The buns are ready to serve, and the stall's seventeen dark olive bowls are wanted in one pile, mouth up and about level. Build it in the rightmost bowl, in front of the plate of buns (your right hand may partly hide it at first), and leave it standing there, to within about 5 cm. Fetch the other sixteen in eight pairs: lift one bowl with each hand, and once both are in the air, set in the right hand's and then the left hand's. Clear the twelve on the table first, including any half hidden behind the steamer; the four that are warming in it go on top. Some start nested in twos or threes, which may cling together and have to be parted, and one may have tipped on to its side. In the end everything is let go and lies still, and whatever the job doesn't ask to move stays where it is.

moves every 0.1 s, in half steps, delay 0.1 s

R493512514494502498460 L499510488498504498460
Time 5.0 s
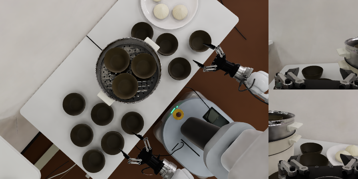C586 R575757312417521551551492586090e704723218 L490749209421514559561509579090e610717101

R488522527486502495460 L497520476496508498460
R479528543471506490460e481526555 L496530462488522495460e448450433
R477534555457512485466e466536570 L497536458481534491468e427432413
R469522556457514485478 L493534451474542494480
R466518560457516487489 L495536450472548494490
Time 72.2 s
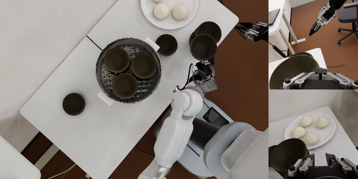C586 R618745339441561553576520561028e708621290 L589736302554557562560526424002e520720173

L545478589500512500498
L545492587502512498498
L534516572500508498498
Re510508495 L516552541e506488534
Re512510493 L505570518e498494506
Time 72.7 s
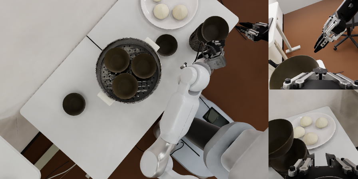C586 R618745339441561553577520561028e708621290 L599736320560555558553526419002e524718191

L496580502
L496570498
L496550498
L496534500
L496516500e490492499
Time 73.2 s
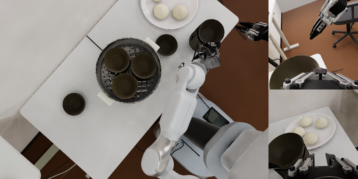C586 R618745339441561553576520561028e709622289 L599751320560556557553526419002e525719191

L498510500e486486501
L496506500500502502526
L496504500500500500526
R496504492e508512498 L487492489500498500520
R493508486e510518501 L479480479500498500505
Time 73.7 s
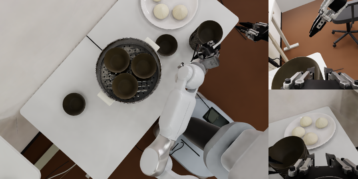C586 R619745339442561554577519561028e709623289 L598751320559557557553526419027e522717188

R484514469502498500500 L455476455500494498500
R478520459502496500500 L434476434502490498500e457488415
R470532440502488500500 L417496417500484498500e459492383
R466536432506484498500 L417510409500482498500
R463540424508482498500 L416520405500480498500
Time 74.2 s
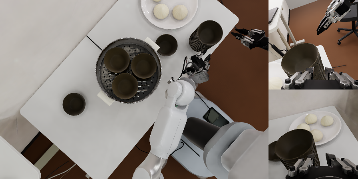C586 R613750330439559553572514567028e710632293 L581749303553556564562526426027e515714168

R457542419508480498500 L414520407500480498500
R451544423508478496500 L413518409500480498500
R444542426510476497500 L411518408500478498500
R438538438512476497500 L411518408500478498500
R433540446510476495500 L411518408498478498500
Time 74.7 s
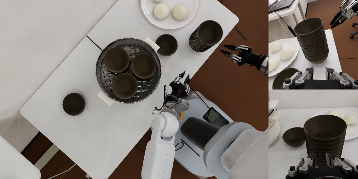C586 R601760313431556546557502582028e709650298 L557755280541555573575526439027e514709136

R424534459512474495500 L409518408498478498500
R418528471514474497500 L409518408498478500500e524450397
R413526485512476497500 L407522410498476500500e528448408
R408526490512476495500 L405522412498476498500
R406520500512478497500 L399526416496478498500
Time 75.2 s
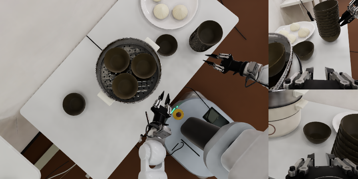C586 R583769306426557536535487593028e706671300 L534759258526555579586524455027e518696112

R406518502510480497500 L393528421496476500500
R410516504510482497500 L384528435498476500500
R412514505508484498500 L379528443498478500500
R426512505504488500500 L368528456498478500500
R436508506504494502500 L366526464496478500500
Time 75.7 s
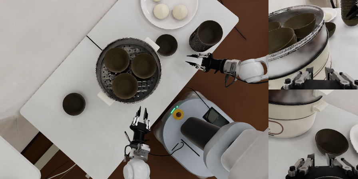C586 R563775307423558528520479596028e698687301 L505765243511556582593523472027e520685103

R456506505e478540495 L363524472498478500500
R466504500 L363520480500478502500e505532510
R484502499 L363524480498476500500e505538514
R494500498 L365524478498476500500
L363522478498478500500
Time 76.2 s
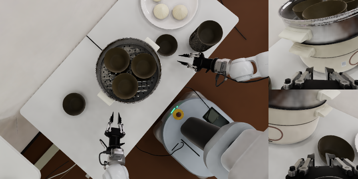C586 R556776307423557529519478596028e694693301 L472771237496557582597522490027e520691106

L363520478500480500500
L369518478500484500500
L379518479500488500500
L407512484500492502500
L435508486500494500500
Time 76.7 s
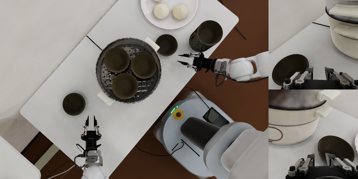C586 R556776307423557529519478596028e694693301 L444775233487557581598522500027e517698114

L468504492
L488502495
hold
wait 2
R486510505 L497512514
R471522510 L496522530
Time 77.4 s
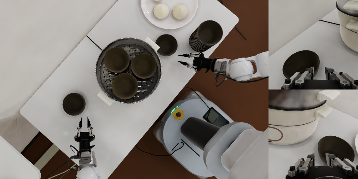C586 R556777308423557528519478596028e692695301 L439777233486557581598522502027e516701120

R445536519 L493540554
R429548522 L486550567
R433544518 L488546561
R443536511 L487536543
R464524506 L487524523
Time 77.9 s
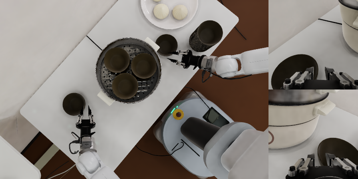C586 R542787313423557529519478596028e683705300 L438787248486557581598522501027e514708132

R476514503 L493514514
R486508499500498498472 L494508506498500500472
R490506499500498498472 L496506506498500502472
R494502500500500500482 L498502504500498502483
hold
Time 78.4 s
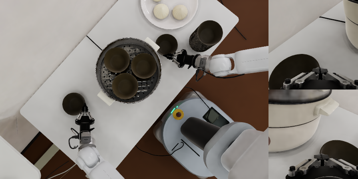C586 R539789314423557528519478596003e679708300 L437789250486557581597522502003e513710137

hold
hold
R500488498 L498486496
R502472498 L498472496
R502440502 L498442500
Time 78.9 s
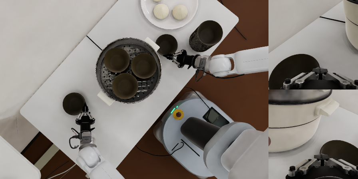C586 R539787313423558528518478596003e679707300 L437787250485558580598522502003e513709135

R503416510 L500420502
R503422512e528476504 L500426504
R505442512e524484499 L500442506
R506472504 L502470506
R504490502 L498486502
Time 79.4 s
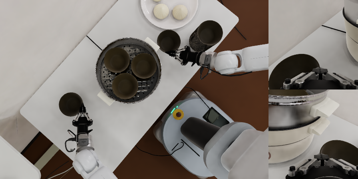C586 R540773315423557529519478596003e683703301 L437773250485557581597522502003e512704130

L498496500
L498496500
L498496500
L498496500
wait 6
R506484502 L510484505
R512468505 L520468507500502500497
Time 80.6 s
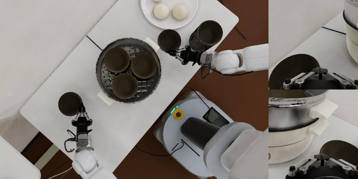C586 R540772315423557528519478596003e685700302 L437772250485557580598522502003e512703128

R523432509500496500498 L537432514500506500497
R531406514502492500498 L551410517500510500497
R541382521506490500498 L563386524502516500497
R549378519504488500498 L571378526502520500497
R567382518504484500498 L575378527502526502497
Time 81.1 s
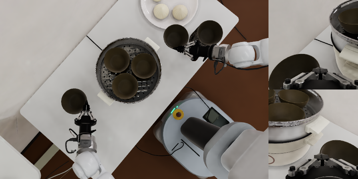C586 R548750315421558521511479597003e696682303 L450749254494558581598521493003e511696122

R583390523508484498498 L580384529502528502497
R607418525508484496498 L592402534502528502497e494488500
R621438521506484498498 L606416541502528502497e496498508
R637476524506488494498 L617440549502528502497
R643502523506488492498 L625454554502528502497
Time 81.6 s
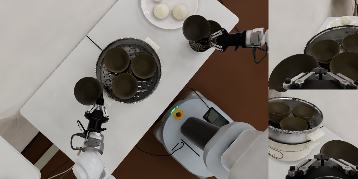C586 R571729316417555508495477597003e711649296 L473726262513557581593522470003e509691122

R615528517504492492498 L631474556500528500497
R589542523504496492498e493438484 L631486556500526500497
R548560509e487492511 L631496558500526500497
R526580508 L633500558502526502497
R506572498 L633504558502524500497
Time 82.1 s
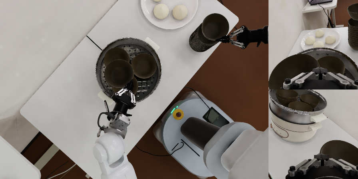C586 R589740319418557505488474596003e712633291 L506722277531557576583523450003e507695132

R500562496 L631508558500522500497
R498542500 L629508558500522500497
R500530500 L631508558502522500497
R500516502 L629510558500520502497
R500512500 L629510558500520500497
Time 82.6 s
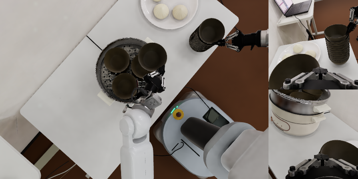C586 R589749318418557505488475596003e711641295 L538724291544557569573523435003e506702150

R500508502500502500526 L629504560502520500497
R502506502500502500526 L625506560500516500497
R514494499500500500520 L619502555500514500497
R526484498500500500506 L611502551500514500497
R555466487 L580502539500510502497
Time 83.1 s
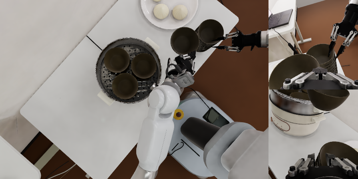C586 R590747318418556505489475596027e711636293 L569724306554556563562524426003e509707170

R576454475 L552502527500506502497
R586456465 L521502513
R587460459 L508502504
R566474464 Le490484499
R550486477 Le488480499
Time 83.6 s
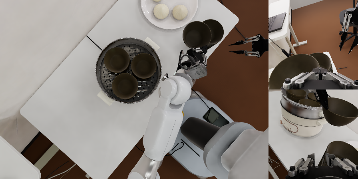C586 R607736308418556505488475596027e710618284 L576724309555556561560524424003e510708178

R525494489 L500506500
R510500499 L502504500
hold
hold
hold
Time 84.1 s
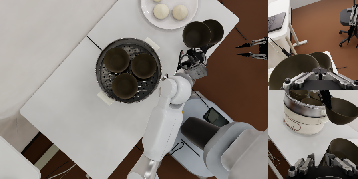C586 R610735307418557505488475596027e709613281 L576725309555557561560524424003e509706178

hold
hold
hold
L515500509500502500497
L533498516500504498497
L570500532500508498497
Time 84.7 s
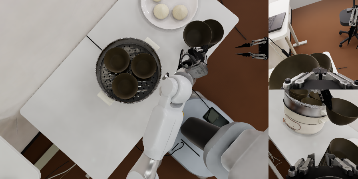C586 R610735307418557505489475596027e710613281 L579724311556557561559524423003e510706182

L593506546500510500497
Re515510489 L593522544500510500497e526494574
Re517512487 L576538539500508500497e523492557
R496496500 L539564522
L519576509
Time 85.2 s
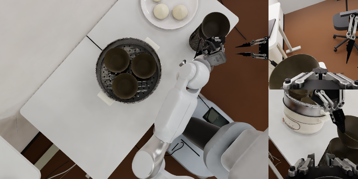C586 R610735307418557506489474596027e711614280 L598731320561556557553525419003e516707194

L502578502
L504566498
Re515510491 L502542500e498498498
Re515512489 L502528500e494490502
L498516500
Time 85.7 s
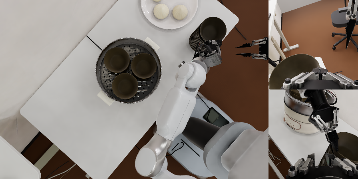C586 R610735307418557505489475596027e712614279 L598744321560556557554524419003e518710193

L498510498
L500504500500500500525
L500504500500500500525
L493492492500500500519e484482495
L485480483500498498505e475476486
